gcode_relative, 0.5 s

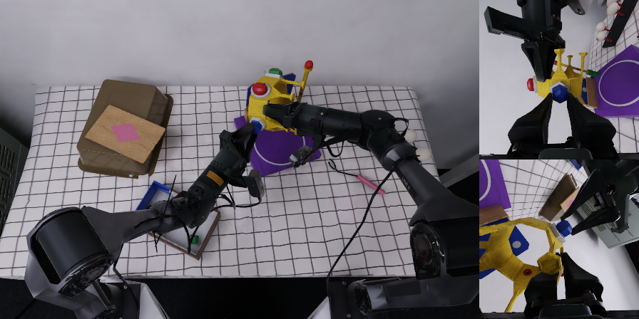R 384 -78 263, 43 86 -29, -60 51 62, 5. L 350 -36 224, 82 -57 -3, -20 -23 -95, 25. Camera 0 3 850, 41 -2 -91, -1 -100 1

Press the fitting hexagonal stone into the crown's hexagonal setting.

T1 G91 G1 X0.0 Y0.0 Z0.0 A0.0 B0.0 C0.0 S0.0
T2 G91 G1 X7.0 Y-3.2 Z-0.3 A0.0 B0.0 C0.0 S9.2
